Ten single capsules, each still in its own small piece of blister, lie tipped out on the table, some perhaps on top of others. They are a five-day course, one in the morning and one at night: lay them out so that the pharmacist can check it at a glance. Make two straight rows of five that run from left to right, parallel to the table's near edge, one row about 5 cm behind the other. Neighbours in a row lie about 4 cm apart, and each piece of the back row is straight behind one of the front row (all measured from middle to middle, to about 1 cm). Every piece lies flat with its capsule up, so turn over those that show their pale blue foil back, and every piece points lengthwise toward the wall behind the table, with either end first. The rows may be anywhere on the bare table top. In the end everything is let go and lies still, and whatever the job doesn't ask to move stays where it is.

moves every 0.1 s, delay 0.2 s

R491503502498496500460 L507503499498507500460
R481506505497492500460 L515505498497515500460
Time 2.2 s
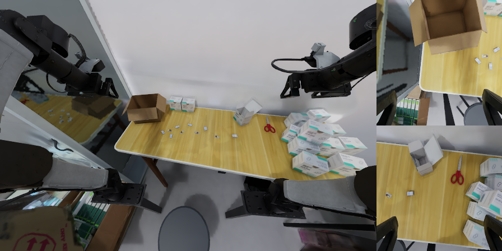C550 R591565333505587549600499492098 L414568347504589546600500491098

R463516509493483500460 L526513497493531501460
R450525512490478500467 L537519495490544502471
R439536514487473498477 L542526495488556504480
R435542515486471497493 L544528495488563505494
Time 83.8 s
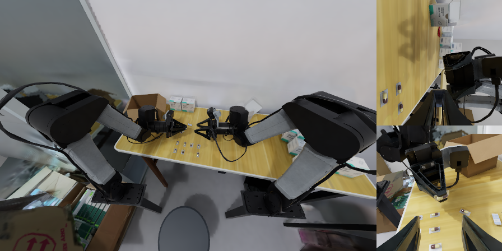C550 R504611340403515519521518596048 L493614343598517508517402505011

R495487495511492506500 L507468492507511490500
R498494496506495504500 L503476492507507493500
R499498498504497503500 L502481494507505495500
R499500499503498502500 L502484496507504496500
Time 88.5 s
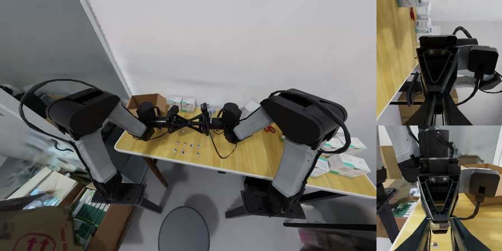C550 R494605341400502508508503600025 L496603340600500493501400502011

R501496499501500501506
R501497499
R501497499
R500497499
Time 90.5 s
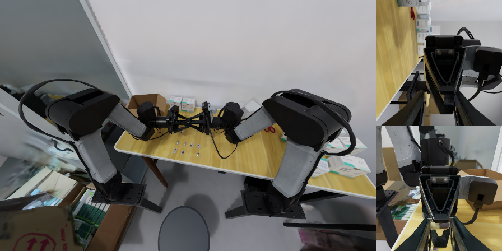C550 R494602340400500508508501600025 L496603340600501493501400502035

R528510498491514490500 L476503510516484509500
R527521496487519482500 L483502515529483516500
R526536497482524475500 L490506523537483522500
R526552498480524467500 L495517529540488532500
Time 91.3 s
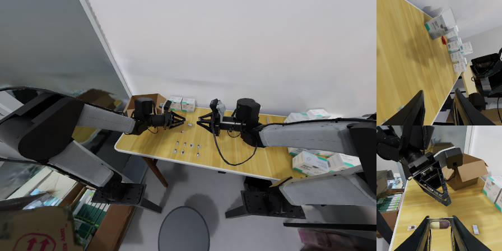C550 R507599337410524536537503593025 L490608349594530519535415462035

R529573480477501435500 L500536522531526554500
R532574476475494431500 L498538517525532553500
R536579470473489429500 L496535512521536552500
R540575466473485433500 L495531508517540548500
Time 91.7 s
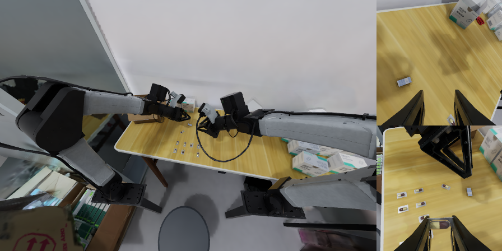C550 R508610337434565536545495589025 L495614359576562521554458427035

R541565465474483440500 L494527507514542544500
R539555468477486452500 L492525505510543541500
R536550471479488462500 L491523503508543538500
R531543474483492474500 L491522501505544535500
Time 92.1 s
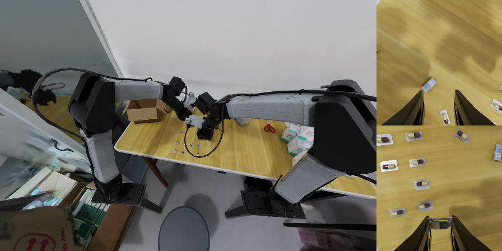C550 R510626335475596516531492595025 L498622365548587512531495405035

R526536478487494482500 L491521499502544533500
R519525481490495487500 L491519498500540529500
R517520482491496489500 L489517496498537526500
R517519481490496489500 L487513492497529521500
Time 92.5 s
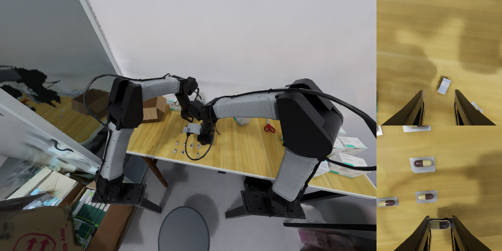C550 R514635333492599507525495597025 L500629369522597505488508401035

R517519480490496489500 L488509492496523517500
R517519480490496490500 L489504492496515512500
R517519480489496490500 L492501494497508507500
R515517481490497491500 L494500494497504505500
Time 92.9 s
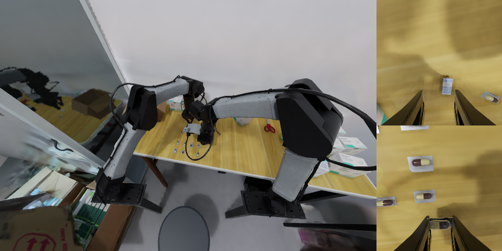C550 R514635333493599508525494597025 L499634370504600501459503409035

R512510485493498493500 L496499495498502503500
R509503489495499495500 L498499496
R506500494497499497500 L499499496
R503499497 L500500497
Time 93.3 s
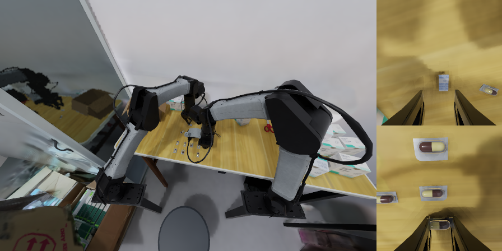C550 R517640329499600501522499598025 L497634369500600500453500411035

L501500498
hold
R499499502
R498499503
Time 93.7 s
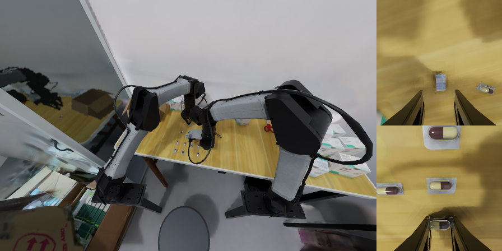C550 R518640327502600498521502598025 L497633368499600499453498412035

R498499503
R498499503
R498499503
R498499503
R498499502
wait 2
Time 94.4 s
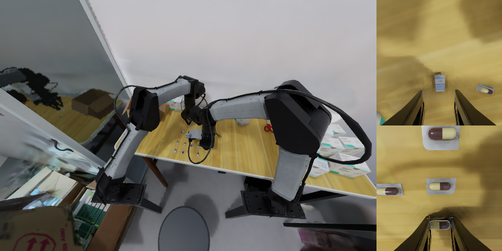C550 R518639328502600498521501598025 L497634368499600498453498412035

hold
R499500501501501501518 L501504500
R500500501501501501518 L502508500500498500500
R499493502501500501511 L502513500
R498486502 L501518499
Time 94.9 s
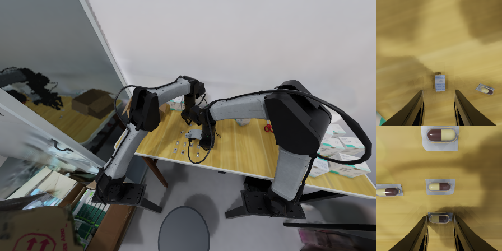C550 R518639328502600498521501598036 L497634368499600499453498412035

R499477502 L499519497
R500471501 L498517497
R503477497 L500510498
R504483495 L501504500
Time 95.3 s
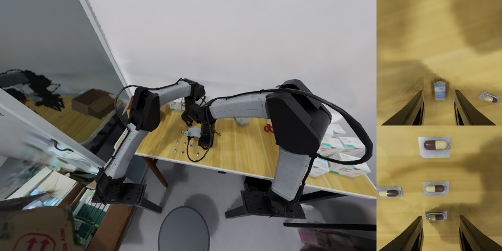C550 R516637329501600500521500598042 L497638368498600498454497411035

R505488495
R503489497
R502489498
R501489499
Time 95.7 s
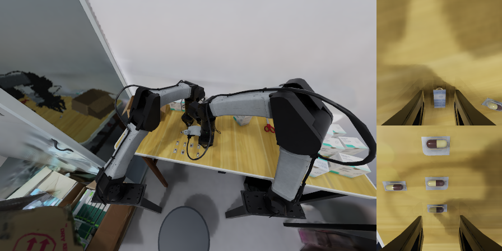C550 R517634329502600498521501598042 L497640368498600498455498411035

R501490500 L500498499
R500494500 L500498499
R500498500 L500498499
L500498499
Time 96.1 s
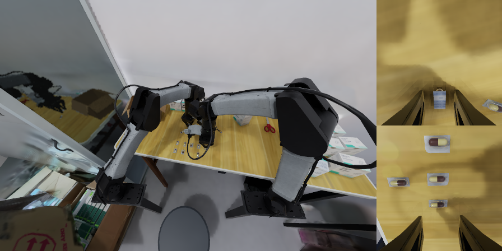C550 R517632329501600499521501598042 L497640368499600498455498411035

L500498499
L500498499
L500498499
R500500500500501500507 L500498499500500500494
R500500500500501500507 L500499499500500500494
L500498499500500500488
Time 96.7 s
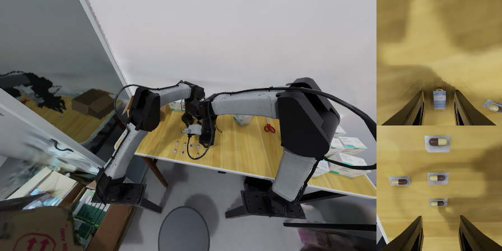C550 R517631329501600499521501598043 L497640368499600499455498411034

L499498499500500500488
L499498500500500500488
L499498500500500500488
L500484500500500500490
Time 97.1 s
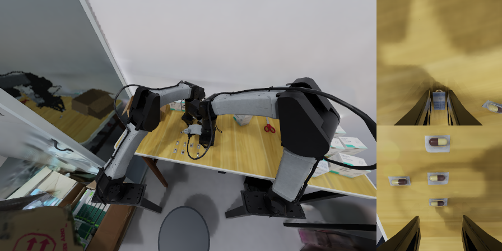C550 R517631329501600499521501598048 L497640368499600499454498411019

L500470501500500499493
L501456501502492494494
L501450499503483488495
L499456494501472482495
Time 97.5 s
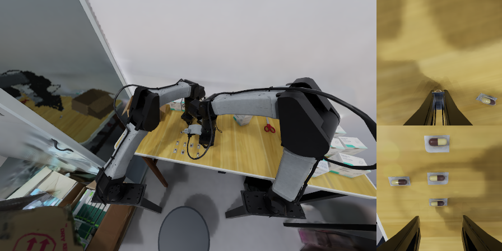C550 R517631329501600499522501598048 L497636367498600498455498411011

L501462493501465476504
R500490501502502504500 L503472498501459471500
R499479501503504509500 L507479503501456467500
R498469502507508519500 L512485505499455463500
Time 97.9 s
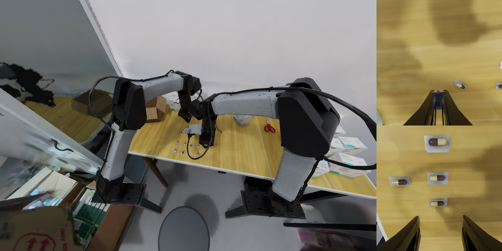C550 R517631329501600499522501598048 L494624361510599499478502403011

R497466501510511528500 L516486507499455460500
R495478504512515539500 L517486507496455456500
R488487509514516547500 L518483508494455453500
R480490515515513553500 L519473508490457449500
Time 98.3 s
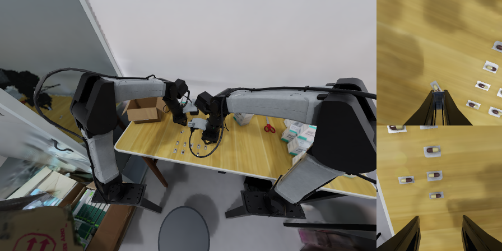C550 R518621328484598509530496595048 L490624354534594504523495403011

R473483522517510558500 L519464507487459445500
R467470527518505558500 L519456505482464443500
R465459528519500557500 L517451502478469441500
R464451527519492553500 L517448501473477442500
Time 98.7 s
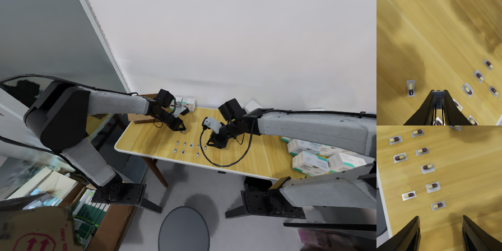C550 R520623328447581526548503588048 L489625348564576513557465426011

R466449523519487550500 L515446497470484443500
R468454517518481544500 L515444495469494448500
R469456510518477540500 L514444491468501451500
R471458504520475533500 L515450491472509460500
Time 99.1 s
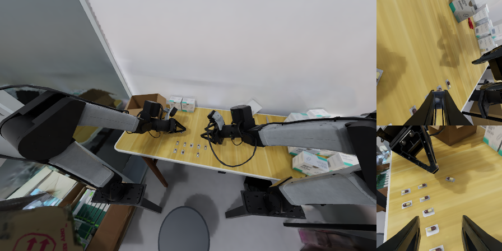C550 R512617336417545534544515589048 L490619344588544516547420464011

R474459500522474528500 L513458489475514467500
R478461499522478521500 L512462492484516475500
R482466497520482516500 L510467494491515481500
R490477494515488510500 L506472498499511487500
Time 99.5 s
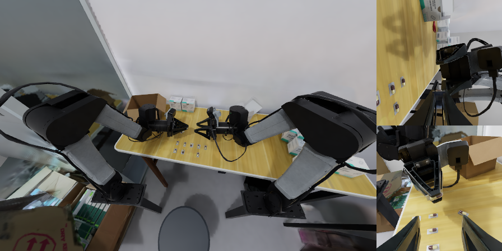C550 R503611340403515519521516596048 L494611341599515504515401498011

R495488493510492507500 L504476501504507491500
R499496494506495504500 L502483502506504494500
R500499496504497502500 L501489504506502496500
R500500497503498502500 L501491505507501496500
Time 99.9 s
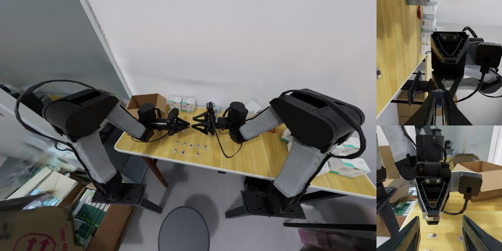C550 R500604341401503510510505599048 L496606339600504494504400507011

R500501498503499501500 L501491506507501496500
R500502499 L501493505506500497500
R500502499 L500495504505500498500
L499497502503499499500
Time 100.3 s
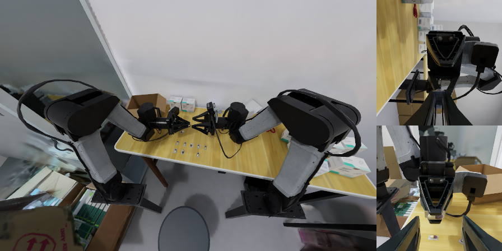C550 R500603340400502508508503600048 L497604339600502492502400505011

L499499502
R500502499
R500503499
R500503499
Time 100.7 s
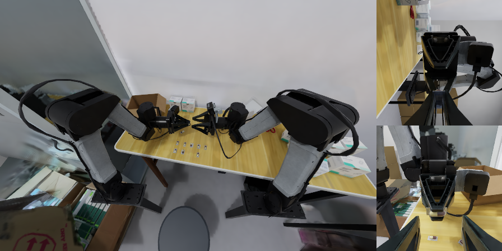C550 R500603340400501508508501600048 L497603340600500492501400502011

R500503499
R500502499 L500502501
hold
hold
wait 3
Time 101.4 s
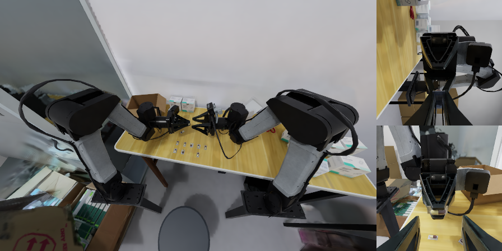C550 R500604340400501508508501600048 L497603340600500492501400502011

R492500500
R483500501
R481500501
R484498503
R492496506
R496495507
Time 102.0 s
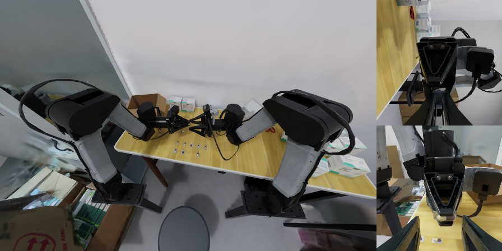C550 R496605338400502506506503600048 L497603340600501492501400502011

R497495507
R497495506
R497494506
R497494506
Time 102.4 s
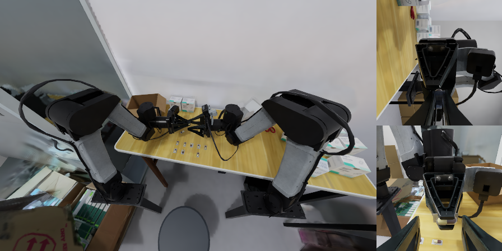C550 R495605338400502507507503600048 L497603340600501492501400502011

R498495505
R499498502
hold
hold
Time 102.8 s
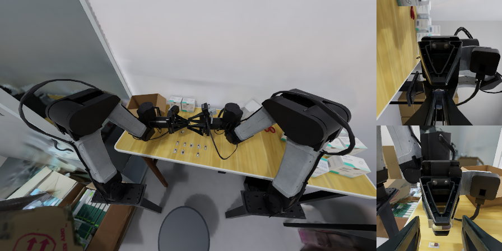C550 R495604340400502508508502600048 L497603340600501493501400502011

hold
R500500500499500500495
R500500500499500500495
R500500500499500500490
R500500500500500500490
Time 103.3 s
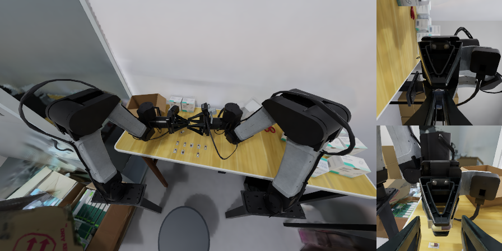C550 R495604340400502508508502600046 L497603340600501493501400502011

R500500500500500500490
R500500500500499500490
R500500500500500500490
R500500500500500500490
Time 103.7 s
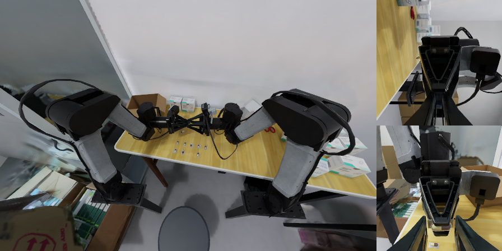C550 R495604340400502508508502600031 L497603340600501493501400502011

R500500500500499500490
R500500499500499500495
R499500499500499500495 L500500500500500500517
R499500500500500500495 L500500500500500500517
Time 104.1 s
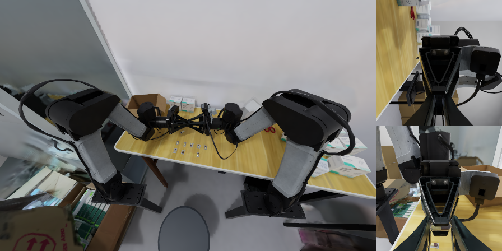C550 R495604340400502508508502600026 L497603340600501493501400502011

R508500499499500500505 L492500500500500500511
R516501498499501500500 L484500501500499500500
R524503496495507496500 L478502503502491504500
R529505493490514492500 L476501503505485508500
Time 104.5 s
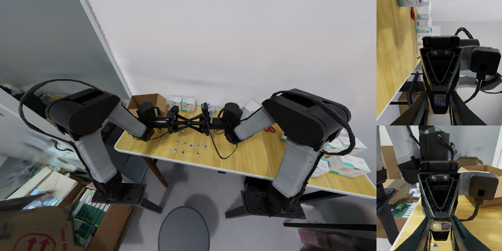C550 R495604340400502508508502600025 L495604340600501494501400503026

R529505488489519486500 L480502506512481516500
R527508488489522481500 L483507514517478523500
R526523486488522473500 L487521519518481532500
R525538483486521467500 L489534519516485540500
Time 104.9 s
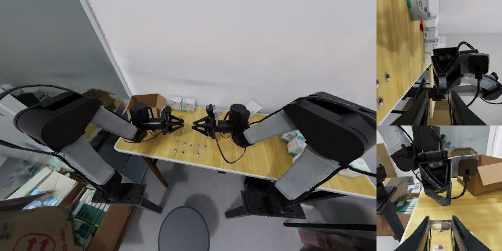C550 R502603336402510518519509598025 L489604342599509509509400498026

R523550476484516459500 L492538520515494547500
R525557473484513453500 L494536517516501552500
R526557473484507446500 L493535513514510556500
R527553472486501441500 L491540509510517560500
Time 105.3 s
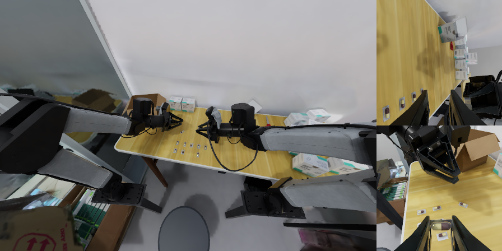C550 R506608331413538532538510592025 L487610349588539527544412484026

R529552471485494437500 L488545504505524560500
R532555469484488434500 L485545499501528559500
R535552470484486438500 L482541494498533556500
R537544472486485445500 L482535492496535553500
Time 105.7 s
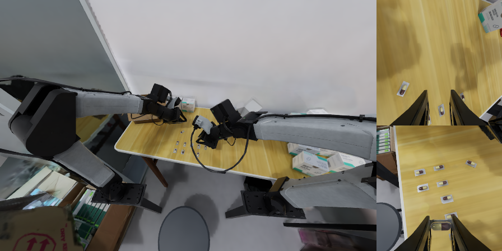C550 R506619324444580522539502592025 L490618356561575523577448464026

R535537478488488458500 L482529490494535546500
R530532483490491468500 L481524488492533541500
R524526488493494480500 L481518486491527533500
R517521492496496488500 L483512486492522526500
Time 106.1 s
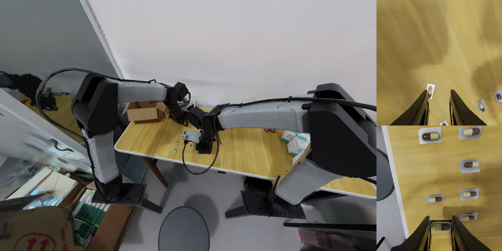C550 R510633318488599504526500597025 L490629359525596509577486438026

R512511495499498494500 L485504486493514517500
R509506495499498496500 L488499489495508510500
R509505495499499497500 L492496492497504506500
R509504494498499497500 L496495494498503504500
